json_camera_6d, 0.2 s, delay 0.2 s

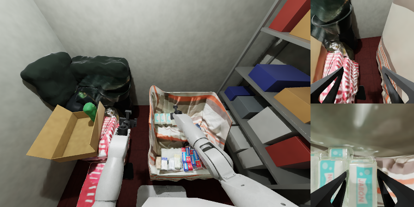R 212 136 1045, 7 18 98, 100 -7 -6, 65. L -218 135 838, -5 -20 98, 99 11 7, 89. Base. Camera 956, 0 -65 -76
{"right": {"position": [0.212, 0.136, 1.045], "rotation": [-0.061, -0.981, 0.183, 0.996, -0.073, -0.059], "gripper": 0.065}, "left": {"position": [-0.218, 0.135, 0.838], "rotation": [0.126, -0.973, -0.191, 0.991, 0.114, 0.072], "gripper": 0.089}, "base": [0.000, 0.000, 0.000]}

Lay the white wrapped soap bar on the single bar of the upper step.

{"right": {"position": [0.207, 0.125, 1.039], "rotation": [-0.067, -0.983, 0.170, 0.996, -0.077, -0.052], "gripper": 0.067}, "left": {"position": [-0.218, 0.135, 0.838], "rotation": [0.126, -0.973, -0.192, 0.991, 0.114, 0.072], "gripper": 0.089}, "base": [0.000, 0.000, 0.001]}
